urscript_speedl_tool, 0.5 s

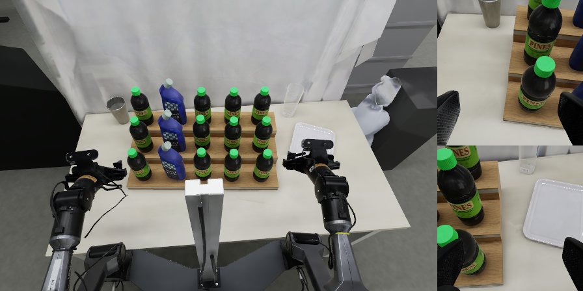R 280 687 421, 3 62 79, 100 2 -5, 88. L -358 686 382, -12 63 77, 99 3 13, 87. Camera 976, 0 83 56, 100 0 0

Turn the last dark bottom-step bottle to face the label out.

speedl(in_tool([0.002, -0.001, -0.001, 0.00, 0.00, 0.00]), a=5) # right
rq_move(28) # right
speedl(in_tool([0.000, 0.000, 0.000, 0.00, 0.00, 0.00]), a=5) # left
rq_move(30) # left
